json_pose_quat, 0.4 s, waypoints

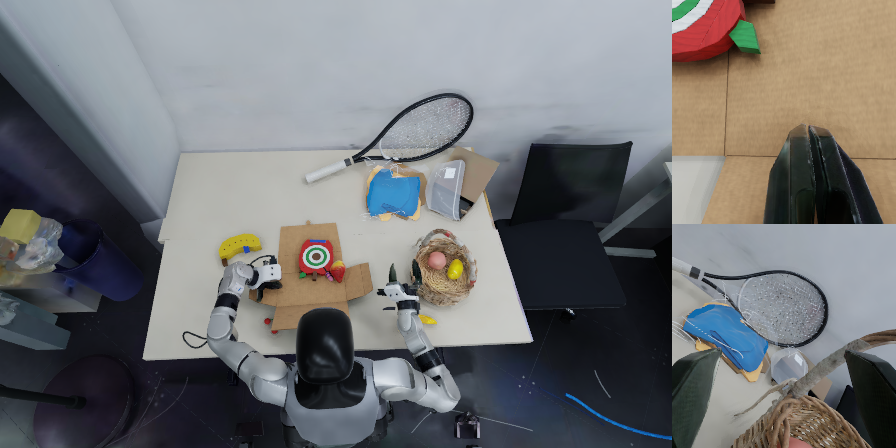R 320 -226 165, 98 -3 18, -13 -77 62, 67. L 320 154 46, 3 -62 -78, -100 -3 -2, 0. Camera -118 -13 1174, 50 -2 -86, -5 -100 -1
{"right": {"position": [0.320, -0.226, 0.165], "rotation": [0.265, 0.607, 0.206, 0.720], "gripper": 0.067}, "left": {"position": [0.320, 0.154, 0.046], "rotation": [0.222, 0.676, -0.660, 0.242], "gripper": 0.000}}

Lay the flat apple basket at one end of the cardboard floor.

{"right": {"position": [0.308, -0.273, 0.159], "rotation": [0.218, 0.730, 0.011, 0.647], "gripper": 0.074}, "left": {"rotation": [0.222, 0.675, -0.660, 0.243]}}
